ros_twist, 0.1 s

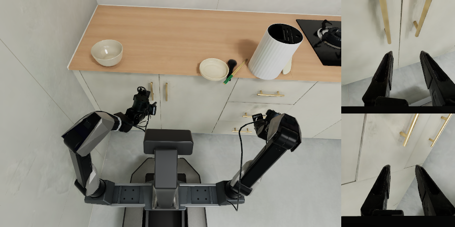R 355 -495 -30, 73 -14 -67, -67 -33 -66, 39. L 385 80 85, 81 -30 -49, -33 -94 4, 40. Camera -165 0 836, 54 -2 -84, 0 -100 3

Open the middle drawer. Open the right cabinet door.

right_twist: {linear: {x: 0.156, y: -0.098, z: -0.144}, angular: {x: 0.54, y: -0.25, z: -0.19}}
right_gripper: {position: 0.038}
left_twist: {linear: {x: 0.169, y: -0.168, z: -0.072}, angular: {x: 0.05, y: -0.22, z: 0.17}}
left_gripper: {position: 0.040}
